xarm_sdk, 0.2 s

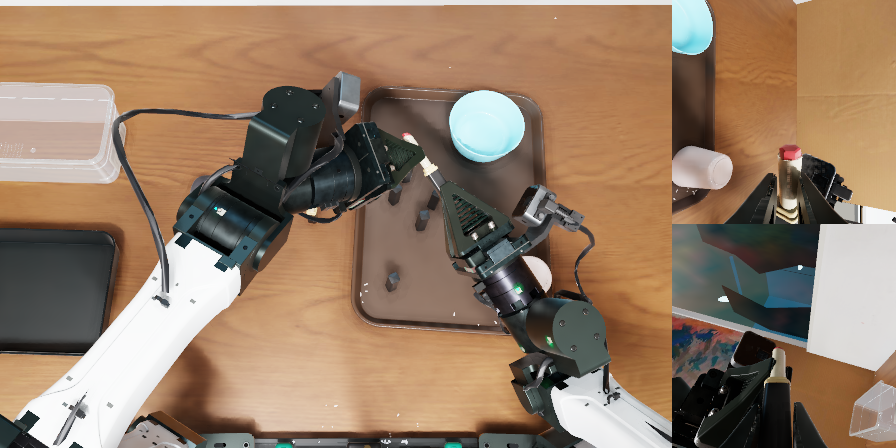R 283 -83 285, 78 56 29, 32 5 -95, 14. L 320 -42 305, 38 -84 -38, -3 -43 90, 9. Camera 26 42 908, 34 0 -94, 0 -100 0
right.set_servo_cartesian([283.3, -82.9, 285.5, -73.0, -7.8, -56.6])
right.set_gripper_position(129)
left.set_servo_cartesian([319.7, -42.3, 305.0, 113.0, -11.0, 19.9])
left.set_gripper_position(86)

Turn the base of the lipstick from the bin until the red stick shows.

right.set_servo_cartesian([281.7, -80.1, 285.6, -72.5, 11.1, -49.2])
right.set_gripper_position(0)
left.set_servo_cartesian([319.5, -42.4, 305.1, 113.0, -11.0, 19.9])
left.set_gripper_position(50)
